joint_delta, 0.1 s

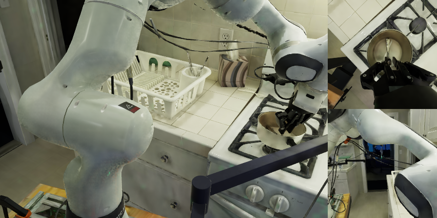R joints -6 37 -42 -107 54 127 67, 492 -406 77, 24 17 -96, 56 -83 0, 22. Camera -368 -266 628, 81 26 -52, 30 -95 0

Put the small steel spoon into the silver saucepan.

R514478482489484489508499
